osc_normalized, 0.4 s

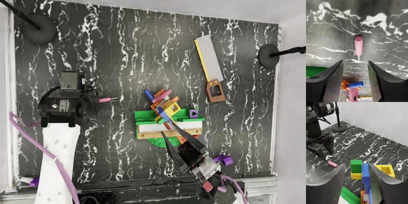R 339 34 227, 77 63 12, 63 -78 1, 39. L 412 263 61, -2 -4 -100, 99 17 -3, 39. Camera 458 179 723, -6 -18 -98, 2 -98 18

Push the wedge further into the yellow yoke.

[0.000, 0.000, 0.000, 0.000, 0.000, 0.000, 0.14, 0.002, -0.003, 0.006, -0.003, -0.004, -0.003, 0.13]
